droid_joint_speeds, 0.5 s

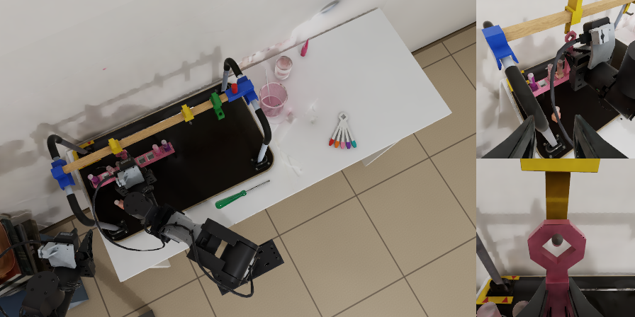R joints 35 94 39 47 35 4, 412 -79 184, 99 -1 -11, -1 -100 0, 14. L joints -40 51 57 -34 -8 -4, 245 71 297, 76 -46 -46, -52 -85 0, 33. Camera 15 -224 1249, 23 -12 -97, -45 -89 0

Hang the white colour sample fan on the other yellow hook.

[0.01, 0.00, -0.01, 0.02, 0.01, 0.00, 0.73, 0.00, 0.00, 0.00, 0.00, 0.00, 0.00, 0.65]
